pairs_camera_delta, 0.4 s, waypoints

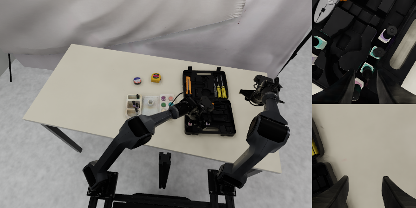R 505 -21 964, 19 19 96, 89 38 -25, 40. L 220 78 975, 34 33 88, 46 76 -46, 25. Camera 962, -2 -51 -86

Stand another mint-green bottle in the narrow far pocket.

R: position x=+0 y=+0 z=+0 rotation rx=+0.0 ry=+0.1 rz=-0.1 grip=+1 | L: position x=-1 y=+11 z=+17 rotation rx=-1.1 ry=-1.3 rz=+1.1 grip=-1
